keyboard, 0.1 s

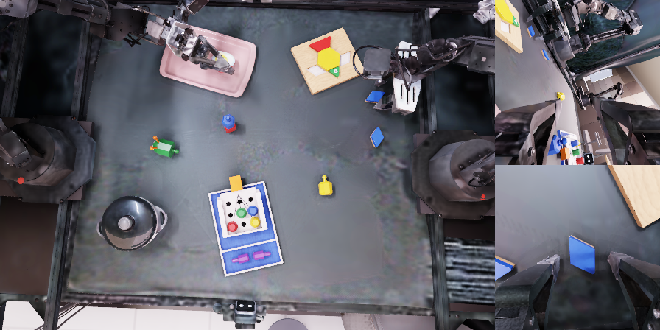R 316 690 279, -26 97 4, 14 0 99, 51. L -43 583 297, 89 -1 -45, -16 -94 -29, 37. Camera 708, 0 99 15, 100 0 0

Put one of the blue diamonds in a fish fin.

R> d2 f1 w1 e1 x1
